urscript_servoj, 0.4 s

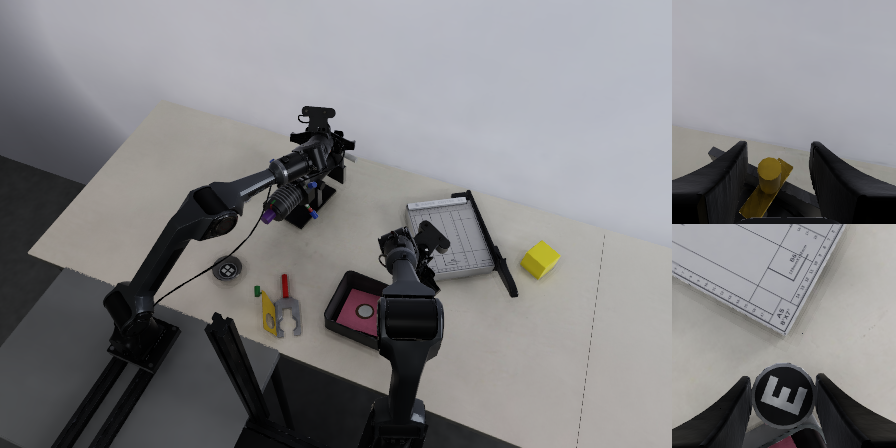R joints 22 98 -58 -26 40 68, 352 -239 107, 38 -16 -91, -50 -86 -6, 45. L joints -28 139 -127 55 43 -68, 619 92 192, 85 16 -50, 19 -98 -1, 44. Camera -275 -278 1154, 54 21 -82, 36 -93 0
servoj([0.3828, 1.7153, -1.0076, -0.4502, 0.6916, 1.1946]) # right
rq_move(140) # right
servoj([-0.4823, 2.4335, -2.2098, 0.9577, 0.7560, -1.1893]) # left
rq_move(142) # left

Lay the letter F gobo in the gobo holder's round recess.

servoj([0.6889, 1.7305, -1.1928, -0.2880, 0.7789, 0.7518]) # right
rq_move(255) # right
servoj([-0.4758, 2.3284, -2.1811, 0.8751, 0.8308, -1.0528]) # left
